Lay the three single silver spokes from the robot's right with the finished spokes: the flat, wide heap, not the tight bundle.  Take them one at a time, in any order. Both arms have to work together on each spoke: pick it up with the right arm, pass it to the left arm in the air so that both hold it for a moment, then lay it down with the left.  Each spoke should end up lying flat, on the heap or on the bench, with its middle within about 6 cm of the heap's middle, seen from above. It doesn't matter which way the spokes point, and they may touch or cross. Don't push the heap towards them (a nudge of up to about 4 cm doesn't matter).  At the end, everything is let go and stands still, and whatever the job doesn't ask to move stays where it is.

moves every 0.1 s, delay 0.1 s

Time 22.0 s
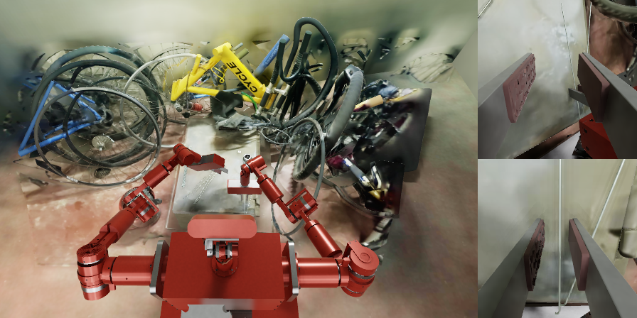C556 R508833411500600506600500498020e555758359 L483803433555582516583448480034e398753370

hold
hold
R501501500500500500480
R501501500500500500480
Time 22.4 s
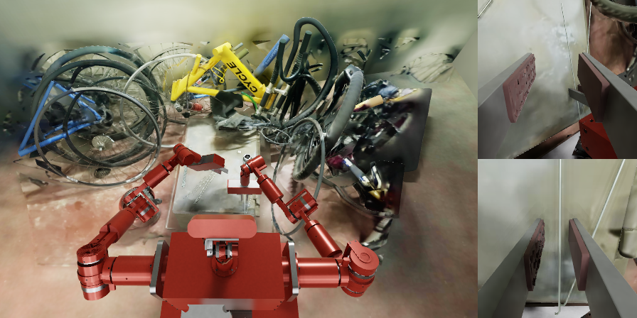C556 R508833411500600506600500498005e555758359 L483803433555582516583448480034e398753370

R502503498499501500495
R499498499
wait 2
R493489500500501503499
R486477499500502506499
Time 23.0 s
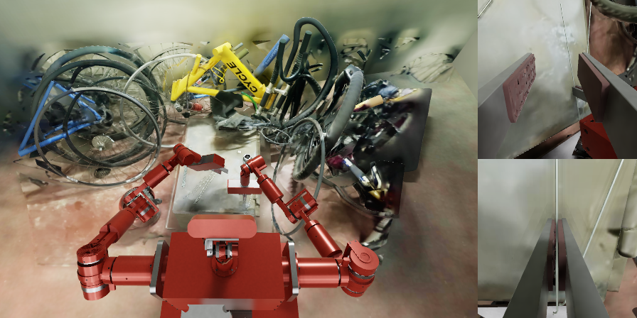C556 R508833411500600506600500498002e555758359 L483803433555582516583448480034e398753370

R475469498501504510499
R466465499501506514499
R463466498501507515499
R462466498502507515499
